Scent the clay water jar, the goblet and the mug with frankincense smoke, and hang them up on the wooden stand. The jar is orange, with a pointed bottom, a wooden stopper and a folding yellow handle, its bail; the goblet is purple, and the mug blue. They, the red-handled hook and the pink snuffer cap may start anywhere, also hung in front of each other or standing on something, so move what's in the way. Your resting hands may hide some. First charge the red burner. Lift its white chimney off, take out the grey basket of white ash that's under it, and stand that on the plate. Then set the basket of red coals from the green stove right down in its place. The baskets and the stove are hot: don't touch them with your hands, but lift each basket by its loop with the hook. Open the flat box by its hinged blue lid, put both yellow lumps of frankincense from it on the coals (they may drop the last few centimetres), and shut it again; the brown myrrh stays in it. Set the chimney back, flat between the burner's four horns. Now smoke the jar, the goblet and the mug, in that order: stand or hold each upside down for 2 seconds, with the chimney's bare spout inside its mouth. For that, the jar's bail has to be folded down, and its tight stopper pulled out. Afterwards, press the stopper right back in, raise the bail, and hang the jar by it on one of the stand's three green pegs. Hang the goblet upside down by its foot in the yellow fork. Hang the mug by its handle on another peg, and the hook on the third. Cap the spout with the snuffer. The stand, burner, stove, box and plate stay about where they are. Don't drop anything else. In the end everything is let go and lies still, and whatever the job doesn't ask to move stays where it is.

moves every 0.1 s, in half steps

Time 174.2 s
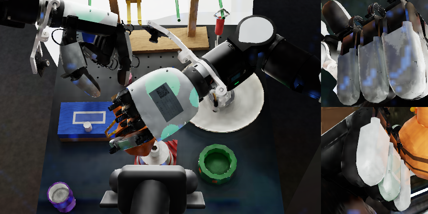C561 R491661326463592487575538555061 L480655346548525416582522554036

L486502512490484490500
L476506516486476486496
L466508520483470486500
R494504509509500506490 L461508523483468483487
R489508520519502510490 L462508525483468480488
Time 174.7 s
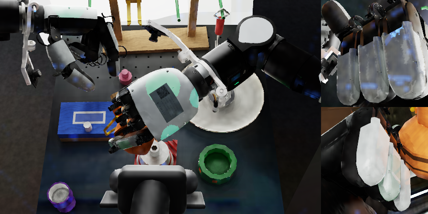C561 R490661327460591491574537556061 L475656350566509425572519566031

R486512526524504512490 L465510522483468480477
R486514529530508515490 L468512522481468482482
R491512527531510514490 L473520522478472482480
R495510523530510512490 L478528520477474481489
R497506520533512512490 L479540527476474482500
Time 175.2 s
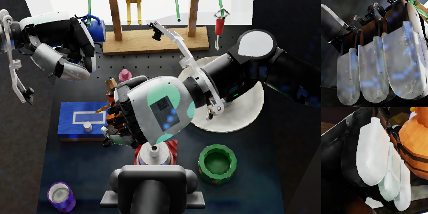C561 R486663334449584518573531561061 L469660355582487444558520579000

R500504517533514512490 L476548533476472482500
R503502511528514511490 L475558537479472485500
R504498510527516509490 L475562534479474488500
R504498504518512507490 L483544523486482492500
R503498506520510508490 L490536516491486494500
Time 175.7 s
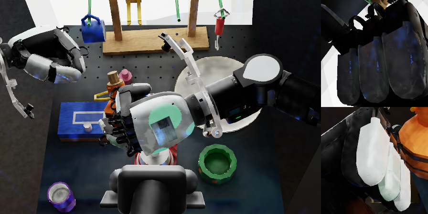C561 R486662336445572542576523560061 L463671363589472464543526586000

R499496510527512509490 L493532513491486494500
R496502516531516511490 L496526507493490499500
R495506517531514511490 L500514503
R489518526528514511490
R484526534528512511490
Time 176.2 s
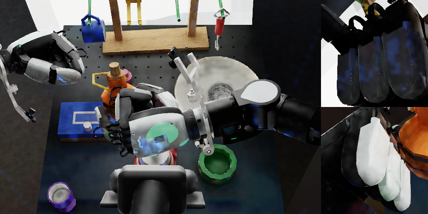C561 R484662342444549567581514557061 L462675365591471470538529588000

R479536536523510511490
R475538532517506508490
R478536526511504505490
R479526519509502506490
R482520513507502504490
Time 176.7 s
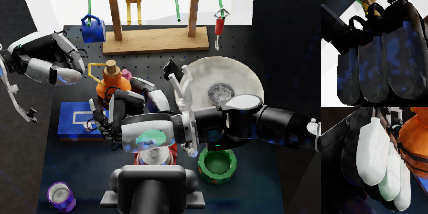C561 R480668349445535576583511555061 L462675365591470470538529588000

R485516510506502503490
R487514510506502503490
R489514509504502504490
R490514507504500504490
R490512507506500503490
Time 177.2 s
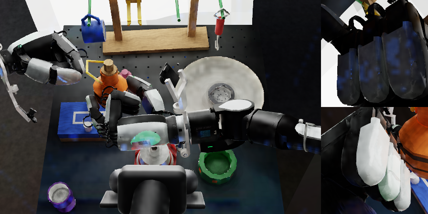C561 R478671352446529579584511554061 L462675365591470470538529588000

R490510507
R492506503
R494502500
R497498497
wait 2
L518494493
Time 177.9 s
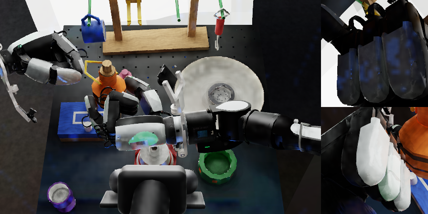C561 R477673353446529579584511553061 L462675365591470470538529588000

L535490487499500499500
L538476487
L528470494
L509460506
L495452514
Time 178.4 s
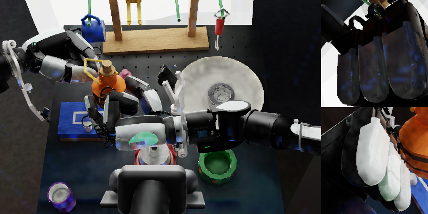C561 R477672353446528579584511554061 L470669363590468470540530587000

L492448511
L494448509
L503448500
L508450494
L513456487
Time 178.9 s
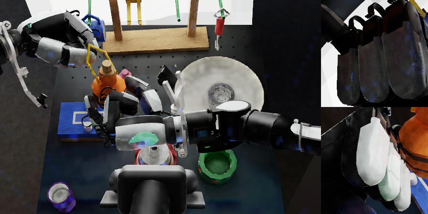C561 R477672352446528579584511554061 L472657364590468470539530587000

L515460484
L515470481
L515476481
L507488487
L500494494
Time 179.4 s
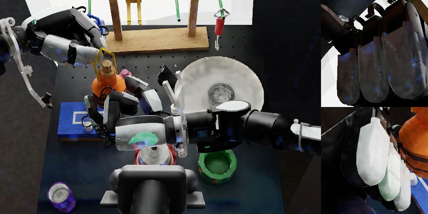C561 R477672352446528579584511554061 L476652360590468470540529587000

L482502507
L472506515
L469510517
L473510516
L483508509
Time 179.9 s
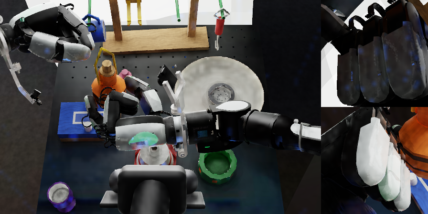C561 R477672352446528579584511554061 L470653363590469471538529588000

L486508506
L486508506
L485506507
L485506507
L489506506
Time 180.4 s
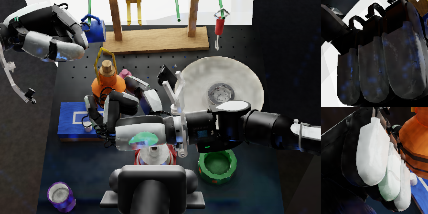C561 R477672352446528579584511554061 L467654364590469470539529588000

L494504503
hold
hold
hold
R517484511501506501490 L497508486509506506500
R537468522503510503490 L495516473517512511500
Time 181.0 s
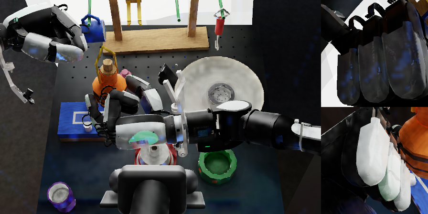C561 R479671353447528580585511552061 L466656363590473467540526588000

R557466539504516501490 L492516468519514512514
R569476547506520500490 L492514468517514511507
R567484548507522498490 L490514470517512511500
R567498548504524499490 L488516469517512511511
R567510548504526499490 L490516468519512512511
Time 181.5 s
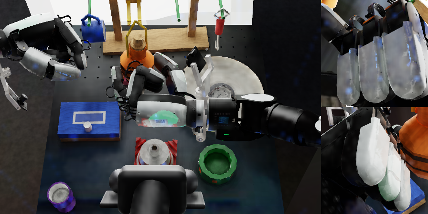C561 R492666364460523589592510539061 L465660355587488453549516586004

R564518546503524497490 L490514470517512511509
R559532543501526496490 L488514469519512512517
R557542544501528496490 L488516469520514511516
R547546535499524496490 L488514472517512511513
R540556528497524494490 L488514472517512511519
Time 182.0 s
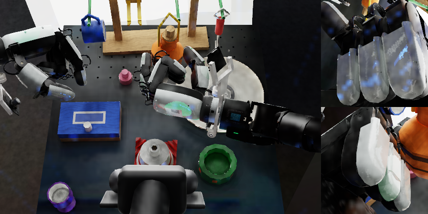C561 R505673374481522596598506518061 L463664349582505443557508582017

R530564521497522494490 L488516469520514511517
R523566517493520496490 L490514473519512510514
R514564517494516494490 L488518469521514512519
R509558520494514494490 L485522463524516515517
R500536511497508497490 L484524459526518517523
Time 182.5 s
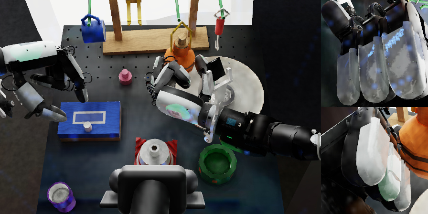C561 R511686379497525597600502502061 L461669341572526436567498574036

R496518501 L482524461526520517519
R494504497 L484524462526520517523
R496502499 L484524462527520518518
L484522462529520517514
L485520463527520515510
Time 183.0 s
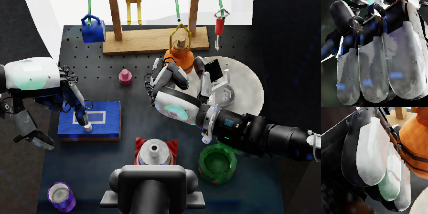C561 R511688379498525597600502502061 L458676333554552434580493560055

L484520465526518517507
L485520466527520518506
L487518468529520517505
L488518469527520515500
L487518468527518515500
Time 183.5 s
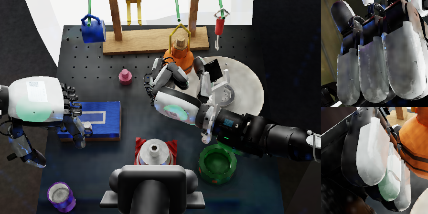C561 R510688379498525597600502502061 L455681326534573441590492542058

L487518471527518518500
L487516471526518517500
L490514476527518515500
L493508482516510510500
L494508483513510510500
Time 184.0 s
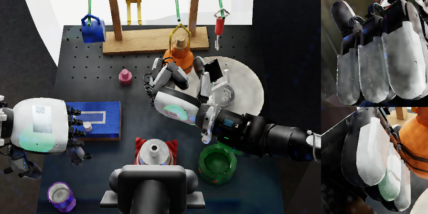C561 R510688379498525597600502502061 L453685320518587454596495527058

L494508486516510510500
L496508485516512510500
L497506489510506507500
L496508490510506507500
L496510490511506505500
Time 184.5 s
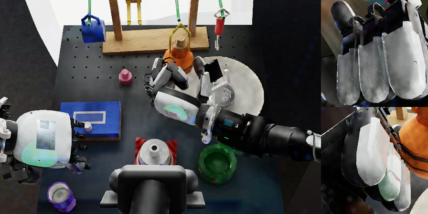C561 R510688379498525597600502502061 L453687318508593463598499519058

L497510486510506507500
L498504490
L499500496
hold
hold
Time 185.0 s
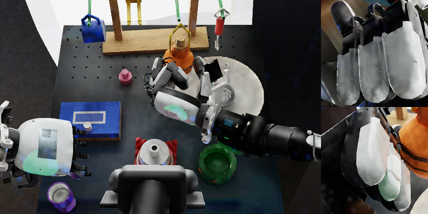C561 R510688379498525597600502502061 L453688317505594466599500517058

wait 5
R500500508
R500500520
R499500530
R498496537
R495496537
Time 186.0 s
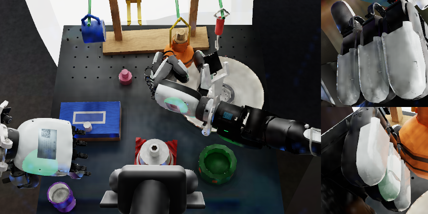C561 R511688384498525597600502502061 L452688317505594466599501517058

R495496537
R494496535
R493496533
R496496524
R496500518
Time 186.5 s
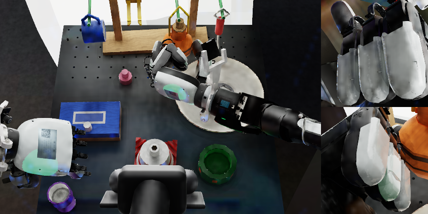C561 R510688391498525597600502502061 L452688317505594466599501517058

R495502517
R496502516
R496506510
R496510504
R497514500
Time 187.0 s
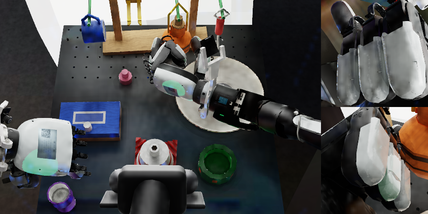C561 R510689393498524597600502502061 L452688317505594466599501517058

R499510499
R500504500
R501500501497500500524
R500498503499500501524
R501498501500500500518
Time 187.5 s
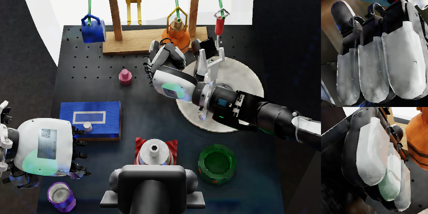C561 R509690393497525597600502503070 L452688317505594466599501517058

R503500503500500500511
R501502501499500499508
R501502501499502499506
R501500501500502500505
R501500501500500500505
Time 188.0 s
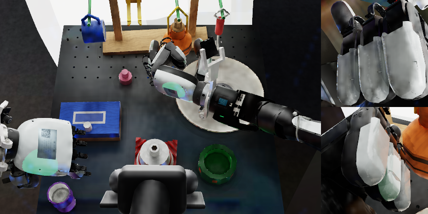C561 R510690393497525597600502502075 L452688317505594466599501517058

R501500501499500501505
hold
hold
hold
hold
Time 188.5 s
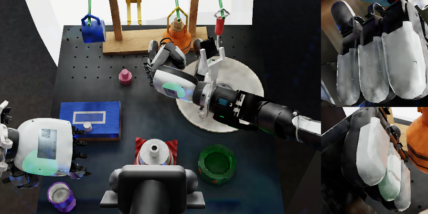C561 R509690393497525597600502503076 L452688317505594466599501517058

hold
hold
hold
hold
hold
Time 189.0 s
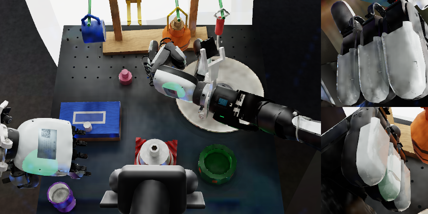C561 R509690393497525597600502503076 L452688317505594466599501517058

hold
hold
hold
hold
hold
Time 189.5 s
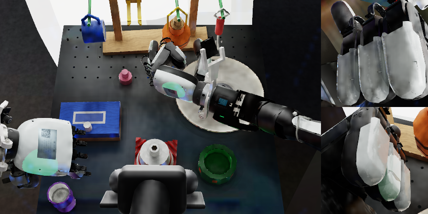C561 R509690393497525597600502503076 L452688317505594466599501517058

hold
hold
hold
hold
hold
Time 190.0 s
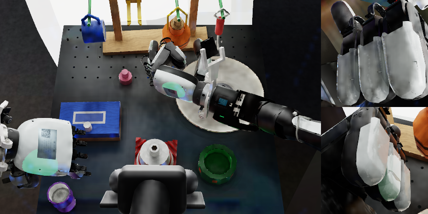C561 R509690393497525597600502503076 L452688317505594466599501517058

hold
hold
hold
hold
hold
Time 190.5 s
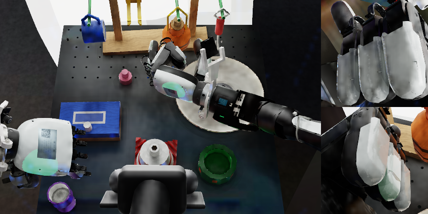C561 R509690393497525597600502503076 L452688317505594466599501517058

hold
hold
hold
hold
hold
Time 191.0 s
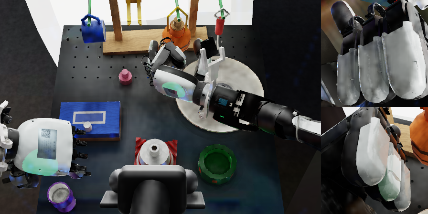C561 R509690393497525597600502503076 L452688317505594466599501517058

hold
hold
hold
hold
hold
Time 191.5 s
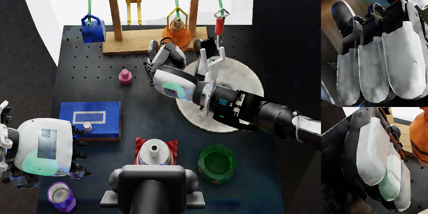C561 R509690393497525597600502503076 L452688317505594466599501517058

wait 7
R502494475 L503522491
R502488449 L504544484
R502484435 L502550475492498500500
R507488435 L505544474490498499500
R513492460 L505524486
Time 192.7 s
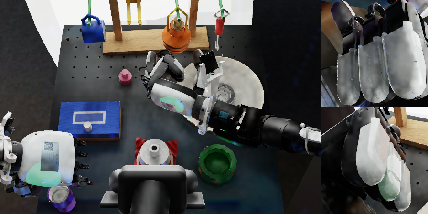C561 R508687383496524597600503503076 L452696314505594467599501517058

R512498484 L505522486
R508500497 L505526489
R508502500 L504522487
R506500500 L504512490
R506502500 L504502496499500499470
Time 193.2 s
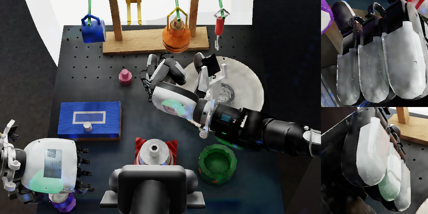C561 R509687381496525597600503503076 L453700313505594466599501517056

R506500500 L503500497500500500470
R504500499 L500502497500500500478
R504500499 L500502497500500500490
R504502501 L500502497499500499490
R504502501 L500502497497500500490
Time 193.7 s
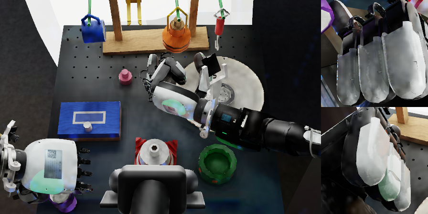C561 R509687381497525597600503503076 L453700313506594466598500517043

R503500500 L499488499
R504500499 L500476500
L501472504
L499480504
L497484503
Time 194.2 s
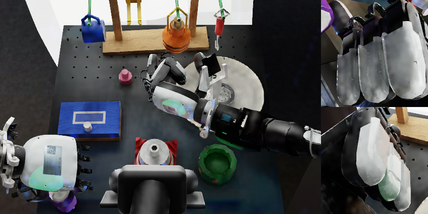C561 R509687381497525597600503503076 L453696312506593465599500517043

L497484500
L499482501
L499482501
L499482501
L499486501
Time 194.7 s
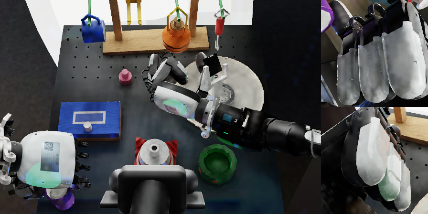C561 R510687382497525597600503502076 L453692312506593465598500517043

L499492501
hold
hold
hold
R498488493490500507500 L510488510510504493490
R500474486482498516500 L517478522520506488490
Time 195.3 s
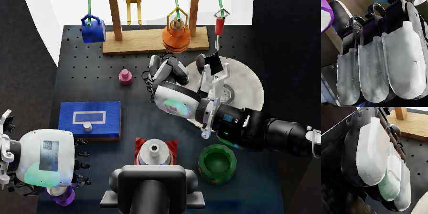C561 R510687380496531595600506502076 L454690314507595470599497515043

R503458480478498523500 L525468529522506483490
R504450479478498526500 L527462535527508481490
R504452476475498526500 L530460535528510480490
R501454473474498527500 L529460536529510478490
R498456473474498527496 L526458534527508478490
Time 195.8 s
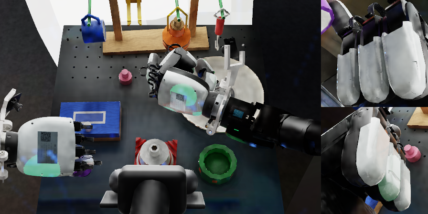C561 R509679374485551585596528500076 L461681323521597493598479503043

R495460470474498527500 L526460531527508478490
R492464470475498526495 L525460529528510480490
R490466470474498527500 L525462529527510478490
R485468469474498527494 L523462531527510478490
R483470469474500527495 L522464529527510478490
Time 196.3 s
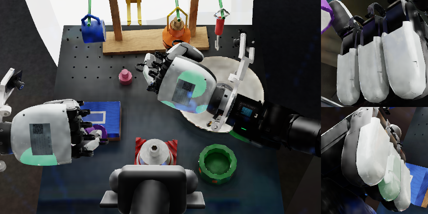C561 R507672367470565570587549492073 L467670330539591516592463487043

R481474471472500529493 L523466531527512478490
R480476469474498530495 L523470531527512478490
R478476471474498530493 L522472532527510478490
R478478471472498529495 L522476532525512480490
R477480472472498529500 L519482527521510484490
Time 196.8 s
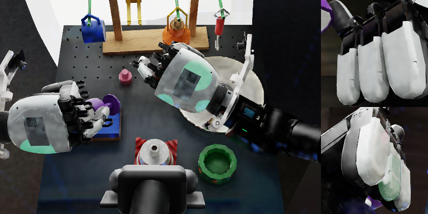C561 R502668360453571552573565478066 L471663338555577533583454469043

R476480474472498529500 L516486524518508487490
R476482474472498529500 L512492514508506491490
R476482474472498529500 L506498506
R474484472471498527500
R474484472471498527500
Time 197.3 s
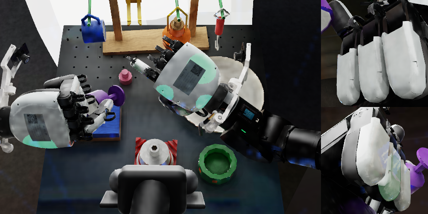C561 R497665354436569534557573461065 L472661340559573535580452464043

R473484474471498527500
R474484475472498529500
R473486474471496530500
R473486474469496529500
R473488474469496526500
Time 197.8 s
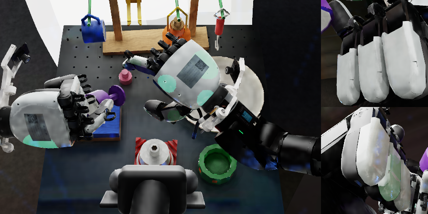C561 R492661349420558518540572443065 L473661340559572535580452464043

R473488474472496526500
R480490481482496519500
R483494483483496514500
R484494485483498514500
R483492486483498514500
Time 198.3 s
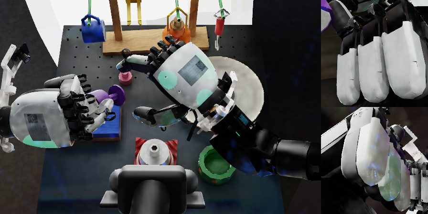C561 R489659345412547508530567432065 L473661340559572535580452464043

R484494488487496513500
R484496488489496511500
R483498489490498510500
R481498488487498510500
R483498489490498507500
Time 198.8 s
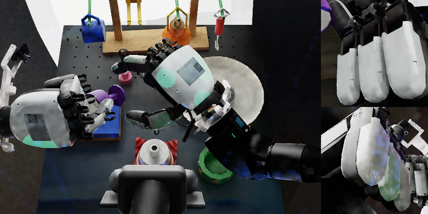C561 R486658343409540503526563427065 L473661340559572535580452464043

R489498492496498504500
R493498496
R496498496
R496500496
R496500496
R496500496
R496500496
R494498497
R494500497
